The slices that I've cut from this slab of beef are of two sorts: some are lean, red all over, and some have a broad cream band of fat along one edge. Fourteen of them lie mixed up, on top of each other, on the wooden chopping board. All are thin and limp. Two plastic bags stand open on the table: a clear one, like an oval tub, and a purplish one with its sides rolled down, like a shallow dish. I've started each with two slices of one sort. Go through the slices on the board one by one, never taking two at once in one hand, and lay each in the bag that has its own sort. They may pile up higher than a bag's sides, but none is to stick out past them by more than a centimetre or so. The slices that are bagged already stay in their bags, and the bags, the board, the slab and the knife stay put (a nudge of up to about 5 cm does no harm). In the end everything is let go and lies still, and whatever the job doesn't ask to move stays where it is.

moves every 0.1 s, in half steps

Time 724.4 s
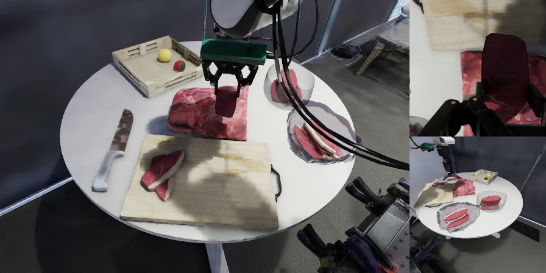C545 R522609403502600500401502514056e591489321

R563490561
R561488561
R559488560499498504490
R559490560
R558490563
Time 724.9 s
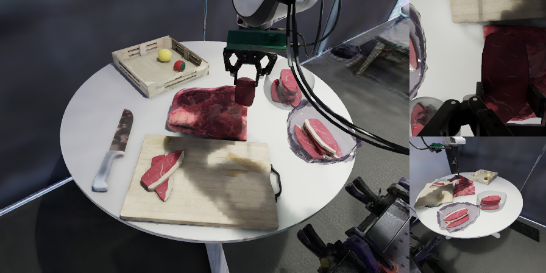C545 R536609415502600500401502512056e595489326

R556490563
R554490566
R553492568499500504490
R550492572
R549494574499498504490
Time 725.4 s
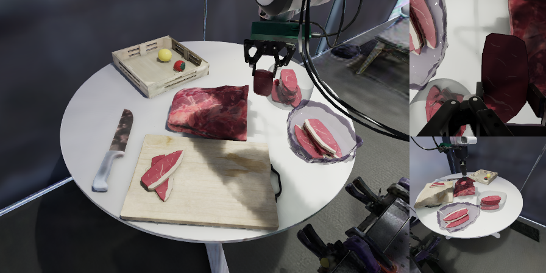C545 R550608426502600500401502511056e599489330

R548496579
R548500579
R548502579
R550502578
R549502576494498502490
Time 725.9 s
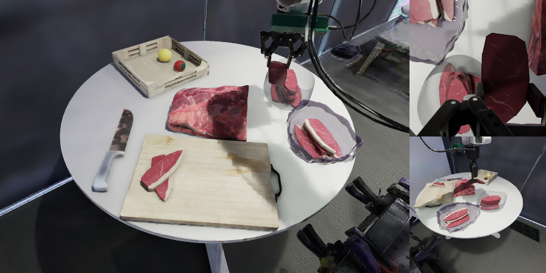C545 R563608439501600502401501510056e603492335

R549502576
R550502578
R550504578
R548514577
R547526575
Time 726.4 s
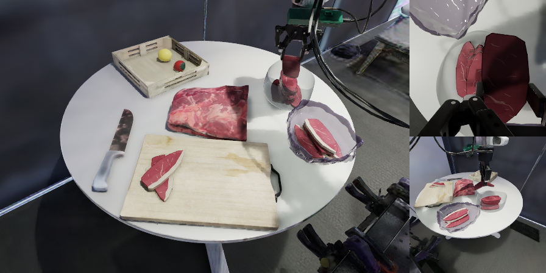C545 R576608451501600501400501509056e606497342

R544532574
R535552564
R523568555
R514574546
R500558538
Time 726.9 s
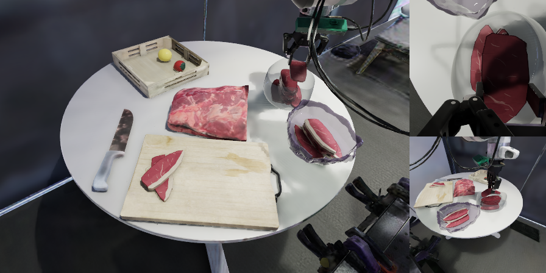C545 R585617459502600500400502509056e607505349

R490552531
R482544527
R479542524
R481538524
R483534523502500506490
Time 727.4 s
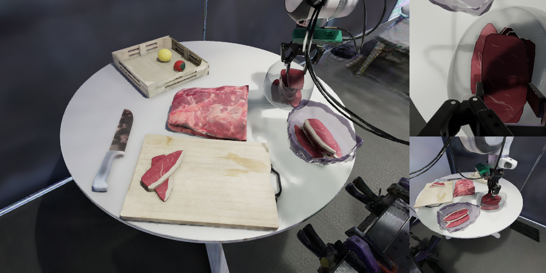C545 R586627460503600498400503509056e606511353

R484528522502502506490
R484524520502502506490
R484524520502502506490
R484524520
R483524519
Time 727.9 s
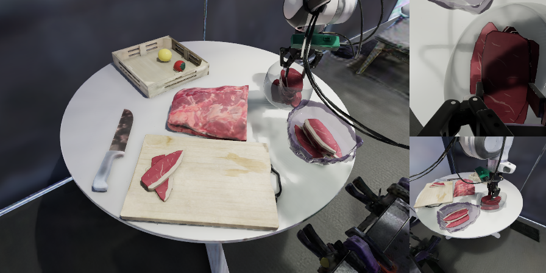C545 R586631460503600499400503509056e606513354

R483518519
R483512519
R484508520
R484504520502502506490
R487504517
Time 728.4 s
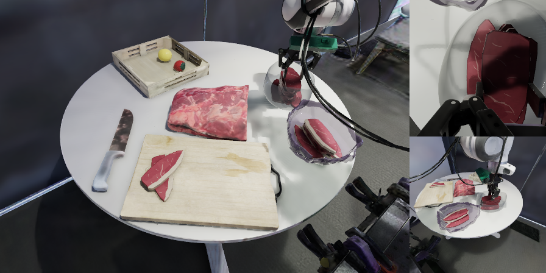C545 R585632462501600499400501510056e606515355

R491504511
R496504506
hold
hold
R501498496
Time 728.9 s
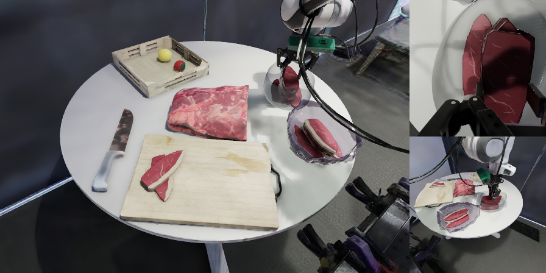C545 R584633463500600500400500510056e606516355

R501496496
R501498496
R501498496
R501498496
R501498496
R501498496
R501498496
R501498496
R501498496
R501498496
R501498496
R501498496
R501498496
R501498496
R501496496
R501496497
R501496497500500500524
R501498497500500500524
R499486498500500500524
R499476496500500500516
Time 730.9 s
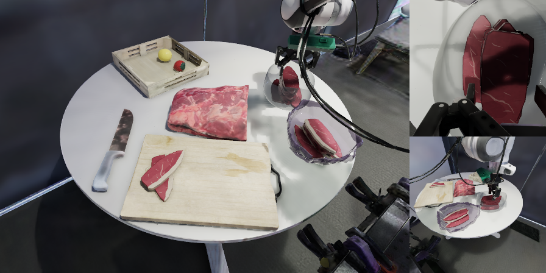C545 R584632463500600499400500510077e606515355

R492450490500500500506
R488430483
R474426467
R462430452
R453448438
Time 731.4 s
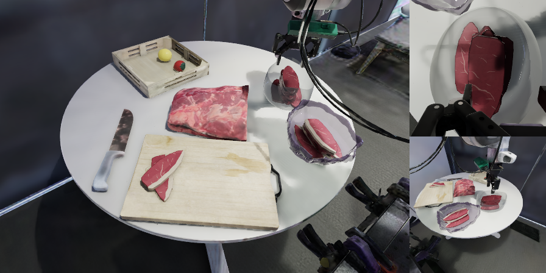C545 R578620460498600499400498508080e605508351

R451464430500504494500
R449482427500506494500
R452492428502508493500
R452500430504510492500
R454502435506512492500
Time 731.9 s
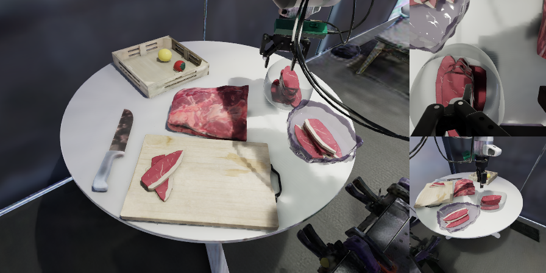C545 R564616446497600496400498509080e601501343

R452502440508514493500
R451500443508516493500
R451500445509518495500
R449500445509520495500
R450500447509520495500
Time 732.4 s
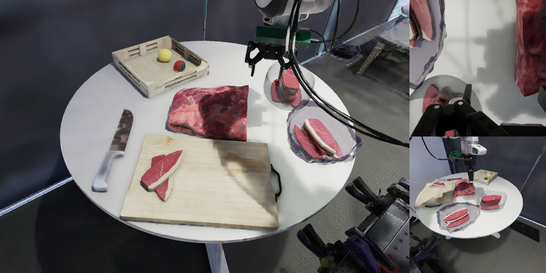C545 R552616432498600495401499516080e597497337

R450500447511518494500
R448500448511518494500
R448500448511518494500
R446500449509520497500
R447500451509520497500
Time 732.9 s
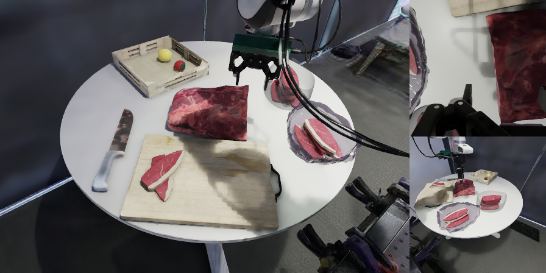C545 R539616419499600495403500524080e593494330

R448500452509520497500
R446500453509518497500
R444500454511518496500
R441500453511518496500
R441500453512518498500
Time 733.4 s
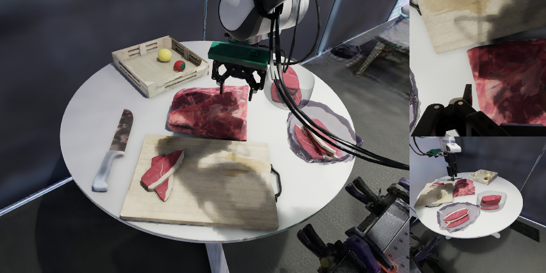C545 R526616406500600495405501532080e590493325

R441500453510520499500
R442500454510520499500
R440500455510520499500
R440502455510518499500
R438502456510518499500
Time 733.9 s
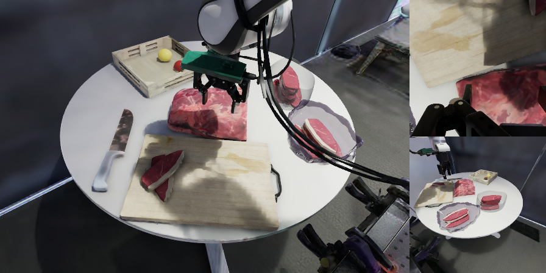C545 R514616394500600495409502541080e586492319

R436502456510518499500
R433502458510518499500
R429502459510518499500
R427502460510518499500
R425506460508518499500
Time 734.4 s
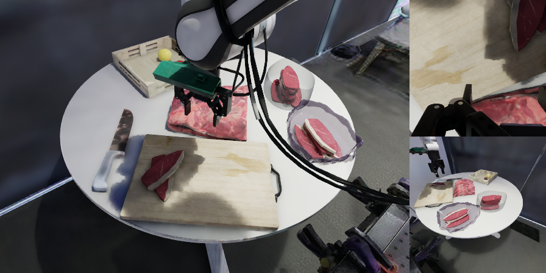C545 R503615380500600496412502548080e583493314

R423512461508520499500
R422520463508518497500
R422528463508518497500
R441526482508514497500
R446532485508512497500
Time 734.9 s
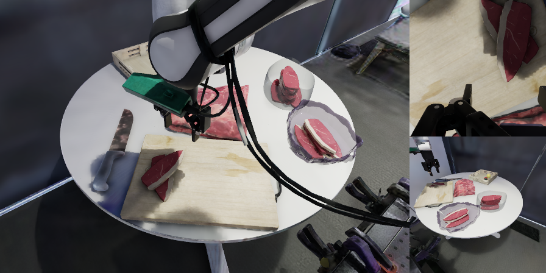C545 R492616370499600496416501554080e579494310

R451534492508510497500
R451534492508510497500
R457530498506508498500
R463534504506508498500
R471536508506506498500
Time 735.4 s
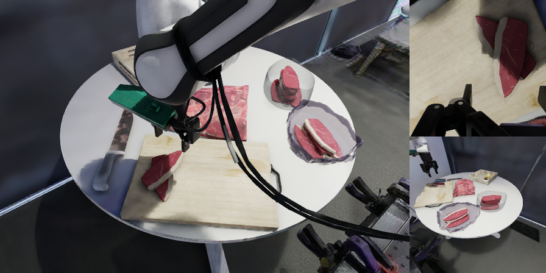C545 R486620365499600497417501556080e575498309

R474538511506506498500
R474536511506506498500
R474534509506506500500
R472532510506506500500
R472532510506506500500
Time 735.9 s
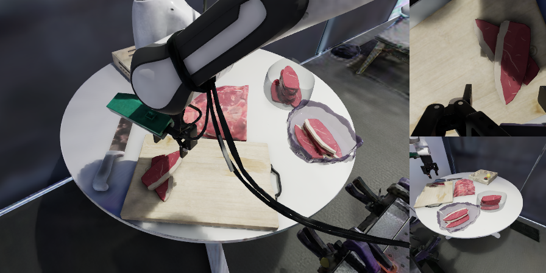C545 R485624364501600496417503556080e573500309

R472530510507506502500
R475526513507506502500
R475522515507506502500
R476518517507506502500
R476516517507506502500
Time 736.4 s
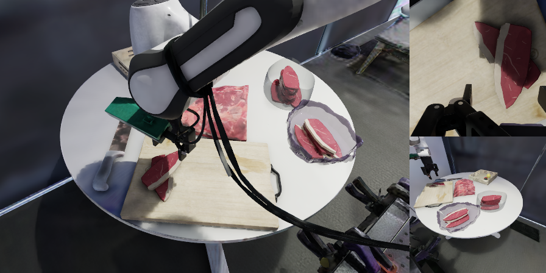C545 R485625363501600496417503556080e572502309

R478516516507506502500
R478516516507506502500
R482516515507506502500
R487512513507504502500
R493506511
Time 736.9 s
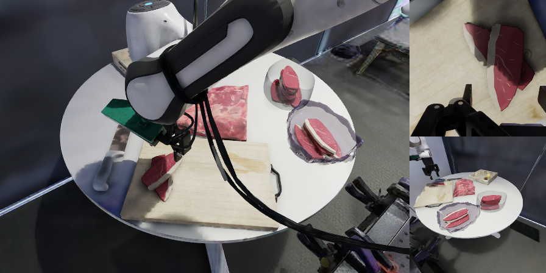C545 R482628364500600499419501559080e571504310

R498500507
R501496504
R503494503
R504496501
R504498499
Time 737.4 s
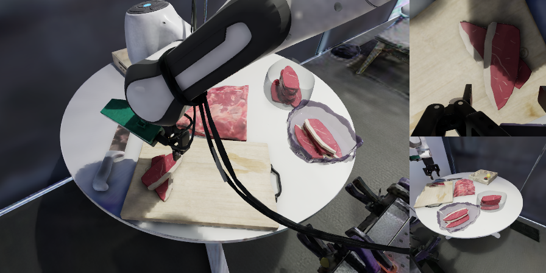C545 R481628365500600500419500559080e571504309

R503498497
R505498496
R506498498
R506498498
R506498498
R505498496
R505498496
R505498496
R503498497
R503496497
R501496497
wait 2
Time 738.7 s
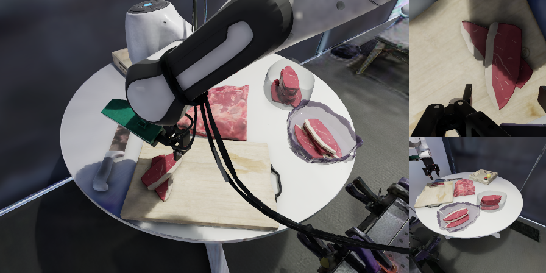C545 R482627365500600500419500559080e571504309

hold
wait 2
R496522499
R490544497
R489542498
R487554498
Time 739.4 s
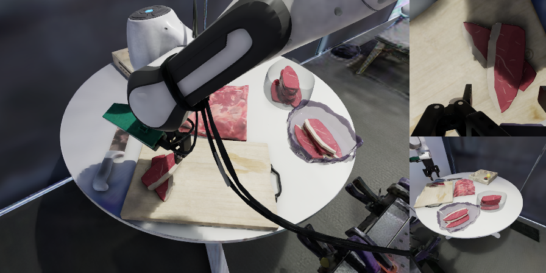C545 R482630364500600500419500559080e570505309

R483556500
R482556502
R482544502
R480540505
R479536505
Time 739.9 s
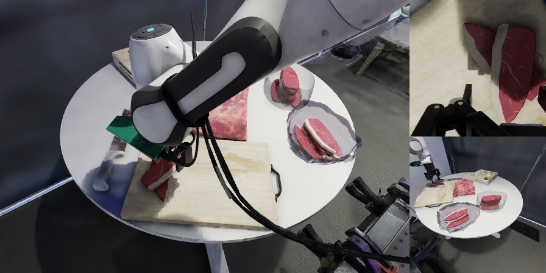C545 R483637364501600501419500558080e568508310

R477534506
R477536506
R477536506
R477536506
R477534506
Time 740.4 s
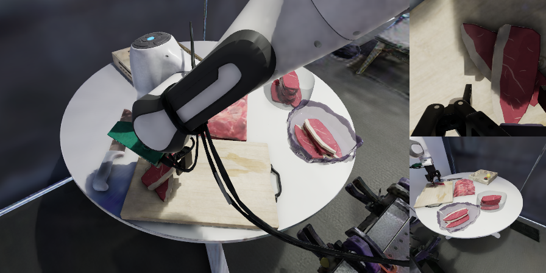C545 R483640364501600501418500558080e567510310

R476528504
R478522503
R479518505
R479516505
R479516505
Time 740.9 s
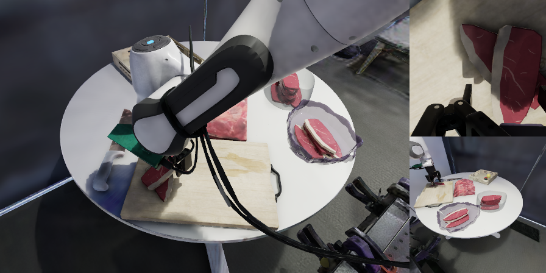C545 R482641364501600501418500558080e567511310

R479516505
R480516505
R486512503
R492506501
hold
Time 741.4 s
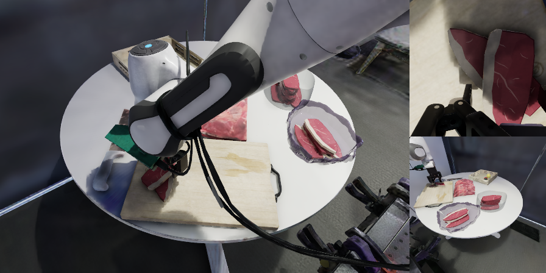C545 R480644365500600500419499559080e565514311

R499496498
R503494497
R505496496
R507496496
R507496496
R507496496
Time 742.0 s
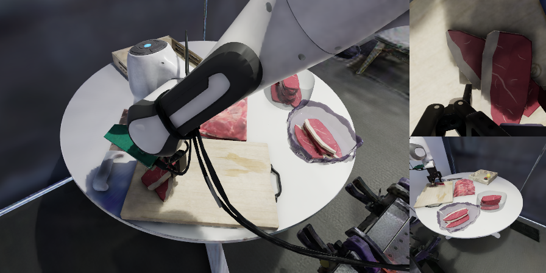C545 R479644364500600500419500559080e565515311

R506496498
R504496499
R504496499
R504496499
R502494499
R502496499
R502496499
R504498499
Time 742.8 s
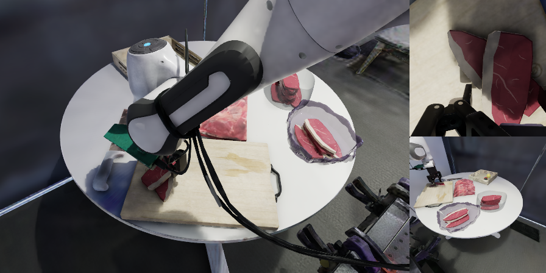C545 R480644364500600500419500559080e565514311

hold
R504500499
R504500499
R504500499498498501460
R504500499498498501460
R502500499498498501460
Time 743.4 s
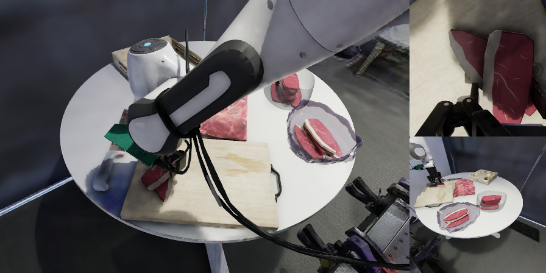C545 R480643364500600500419500559061e566514311

R502500499500498500461
R502500499500498500471
R499500498500498500471
R499488498500500500471
R499478498
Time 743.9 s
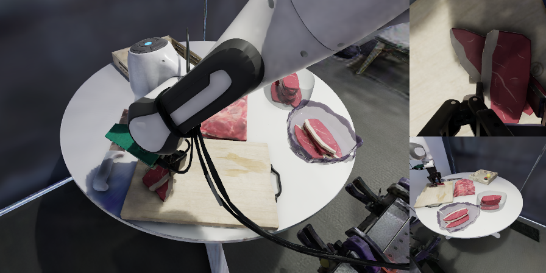C545 R480643364500600499419500558056e566513311

R500448500
R503424501
R512406504
R522398509
R539404516501496497490
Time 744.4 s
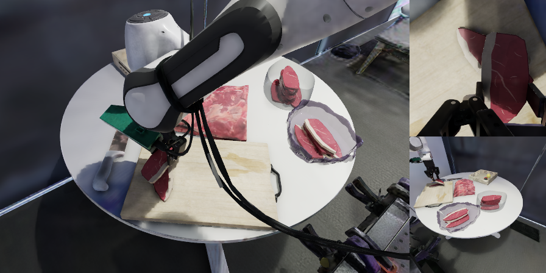C545 R480630364499600498419500558056e570506310

R553410520503492497490
R567426523503488497490
R579438528504486499490
R591454532506482498490
R598466534506478498490
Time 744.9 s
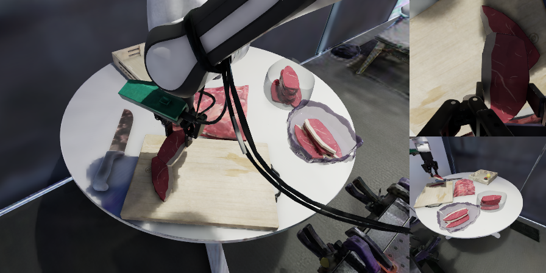C545 R492618368500600496414502552056e579495310

R599478536506476498490
R596486539506474500490
R592492540509474501490
R591494543510474503490
R588494541510474503490
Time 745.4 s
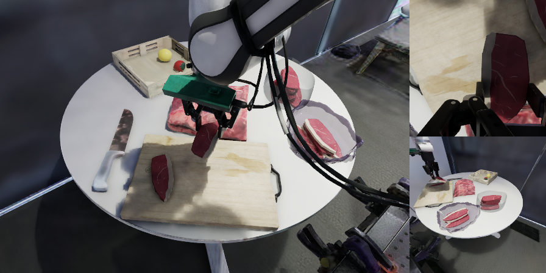C545 R510616372501600495407503538056e588487311

R589492543510474503490
R587490544510474503490
R587490544510474503490
R588490546510474503490
R588490546510474503490
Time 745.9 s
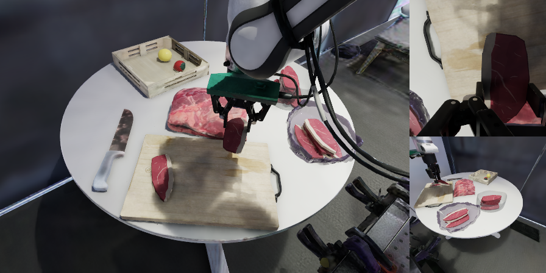C545 R528617378502600495403503522056e596482312

R587490548510474503490
R587488548510474503490
R587488548510474503490
R587488548510474503490
R585488549510474503490
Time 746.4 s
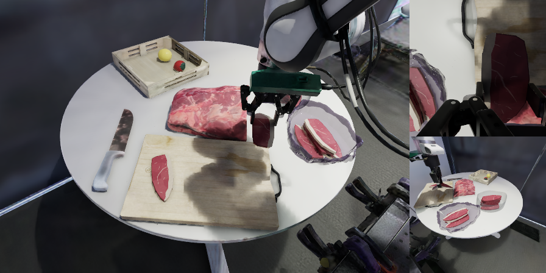C545 R545617383501600494400502506056e604478313

R585490551510474503490
R585490551511474502490
R586490553511474502490
R587488550511474502490
R588488552509474501490
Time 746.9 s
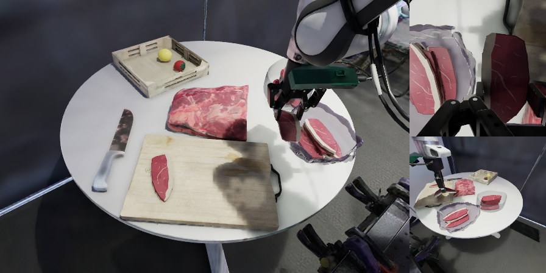C545 R562617388501600494400500490056e610476313

R588488552509476501490
R587488555511478501490
R587492555511482501490
R587496555511484501490
R585506555511490501490
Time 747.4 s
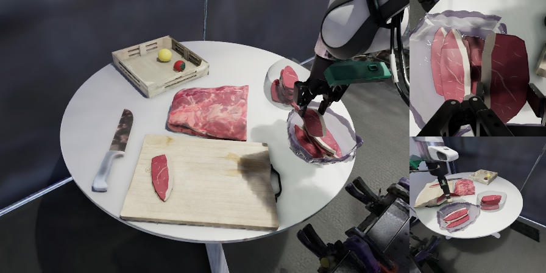C545 R579617393500600494402499478056e615474314

R585514555511492501490
R576532554511496501490
R567548553511498501490
R547564549508500499490
R530570545508500499490
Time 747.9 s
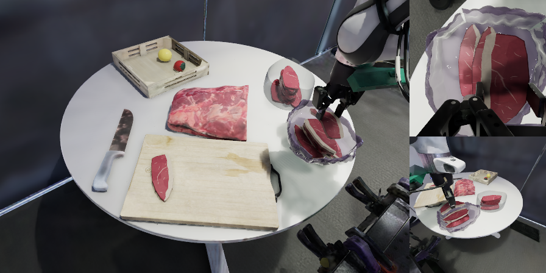C545 R593623396500600495403499476056e617476318

R517568543508500499490
R506550542510500499490
R500542542510500499490
R496536544508500499490
R496532544508502499490
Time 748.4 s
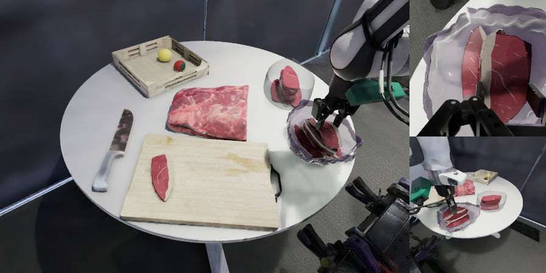C545 R595632396500600495403499475056e613479323

R497530546508502499490
R497528546508502499490
R495528546508500499490
R495528546510500499490
R495530546510500499490
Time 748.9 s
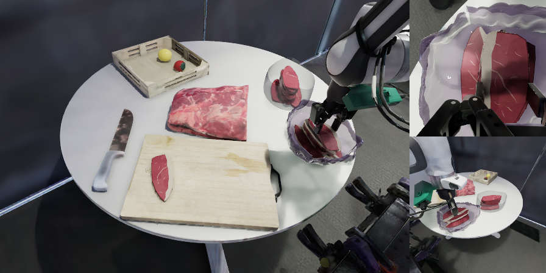C545 R595636396500600495403499475056e612481326

R497524546508502499490
R497518546508502499490
R497512546508502499490
R497508546508500499490
R497508546508500499490
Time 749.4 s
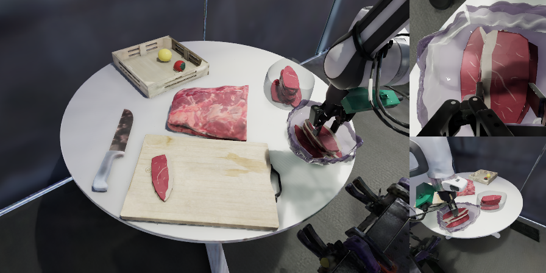C545 R595637396500600495403499475056e611482327

R496508544508500499490
R496508537508502499490
R498508526
R498506513
R499502504
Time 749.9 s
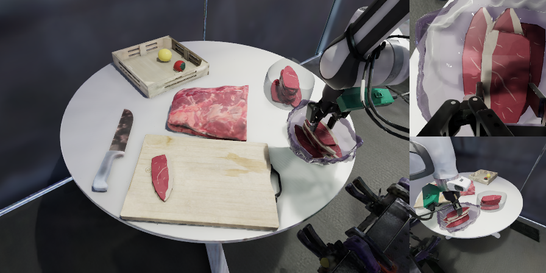C545 R594639401501600499403500475056e609484329

hold
R499496498
R499496496
R499496496
R499496496
R499496496
R499496496
R499496496
R499496496
R499496496
R499496496
R499496496
R499496496
R501498496
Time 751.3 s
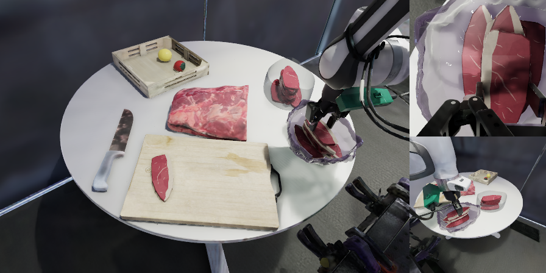C545 R594638402501600499403500476056e609484330

R501498496
R501500496
R501500496
R501500496
hold
hold
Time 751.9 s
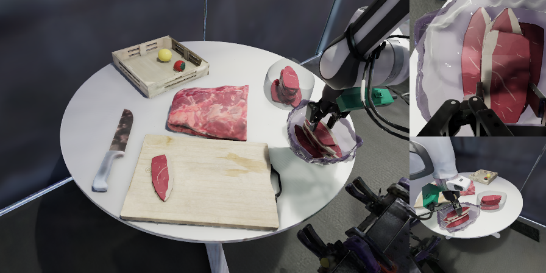C545 R594638401501600499403500476056e610484329

hold
hold
R503500501500498500524
R503500501500498500524
R501488502500498500524
R500476500500498500515
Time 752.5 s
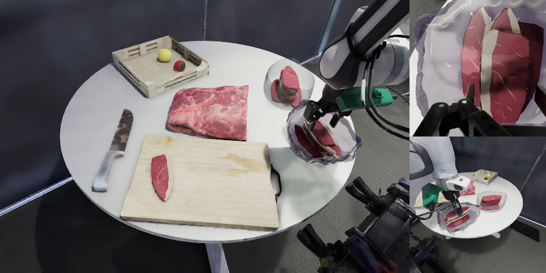C545 R594638401500600500403500476077e610483328

R495452498498498501506
R489430493
R475420483
R462416477
R447432468
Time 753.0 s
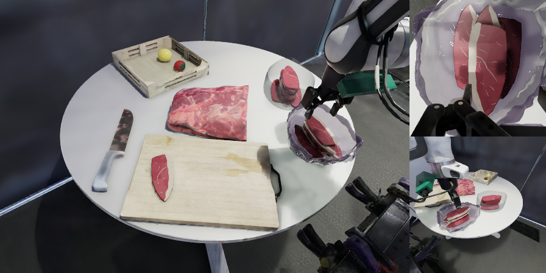C545 R588626401499600500403499476080e613479322

R439446464
R434466463
R433480464496500495500
R429492465496502495500
R426498469496502495500
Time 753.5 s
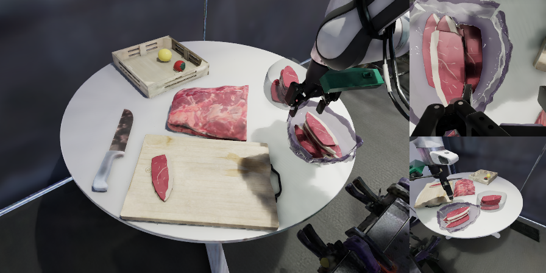C545 R573620394498600500403498476080e612476315

R424500471496502495500
R422500476498502494500
R421500479497502492500
R419502481497502492500
R418506484497502492500
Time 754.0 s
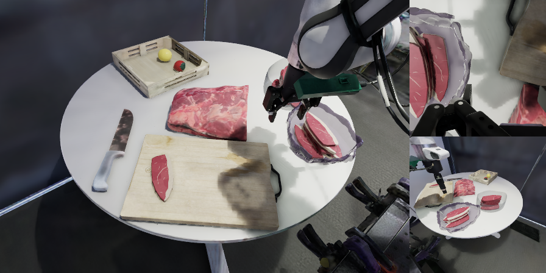C545 R557618387497600500403497478080e609476313

R419510486497502492500
R418514488497502492500
R418516488497502492500
R416518489497500491500
R415518487497500491500
